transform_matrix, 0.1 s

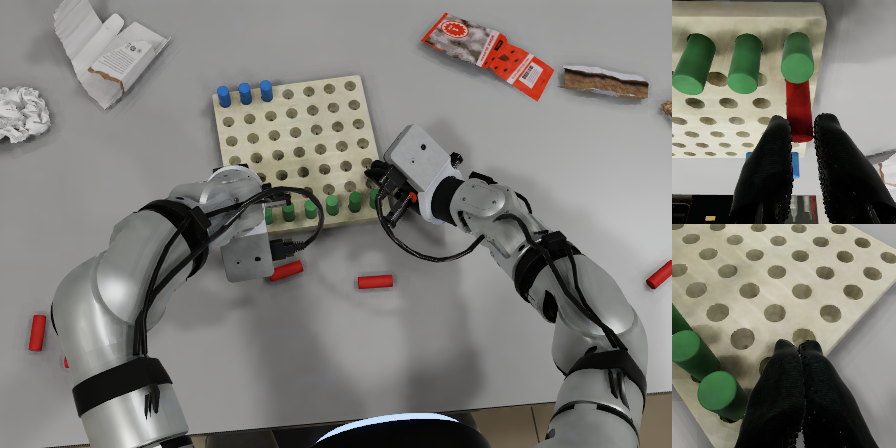R 401 -61 23, 59 63 -50, 74 -68 1, 0. L 380 98 55, 41 3 -91, -7 100 0, 12. Camera 7 31 963, 34 -4 -94, -11 -99 0
right matrix: 0.330 0.736 0.591 0.401 0.374 -0.677 0.635 -0.061 0.867 0.011 -0.499 0.023; gripper: 0.000
left matrix: -0.908 -0.067 0.413 0.380 -0.060 0.998 0.029 0.098 -0.414 0.001 -0.910 0.055; gripper: 0.012

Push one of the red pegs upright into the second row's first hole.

right matrix: 0.353 0.738 0.575 0.397 0.387 -0.675 0.628 -0.061 0.852 0.001 -0.524 0.017
left matrix: -0.909 -0.068 0.412 0.380 -0.060 0.998 0.031 0.100 -0.413 0.004 -0.911 0.050; gripper: 0.000
